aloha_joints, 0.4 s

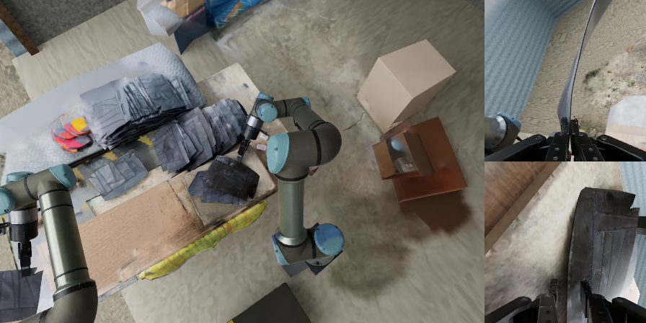R joints 62 -57 94 -85 -61 -70, 530 -367 54, -30 71 -64, -39 52 76, 28. L joints 76 -56 53 -33 -68 68, 524 502 318, -64 55 -54, 72 19 -66, 5. Camera 18 6 1372, 34 -26 -91, -61 -79 0
[1.334, -0.983, 0.933, -0.573, -1.181, 1.185, 0.05, 1.080, -0.993, 1.638, -1.480, -1.063, -1.225, 0.32]

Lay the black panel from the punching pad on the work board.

[1.334, -0.983, 0.933, -0.573, -1.181, 1.185, 0.00, 1.080, -0.990, 1.638, -1.482, -1.062, -1.224, 0.33]
